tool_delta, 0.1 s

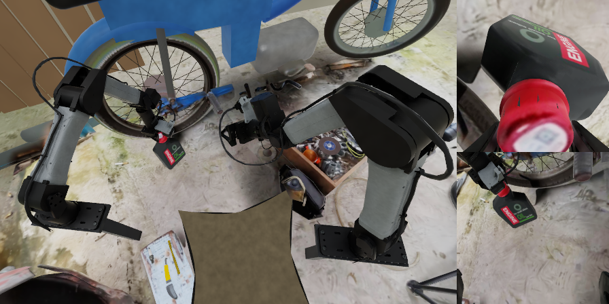R -11 588 418, -63 62 46, 75 34 57, 96. L -380 821 561, 2 100 -4, -27 -4 -96, 49. Camera 1034, -5 87 49, 100 6 0

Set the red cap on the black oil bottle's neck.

R500500500500500500501 L499496500502498508459
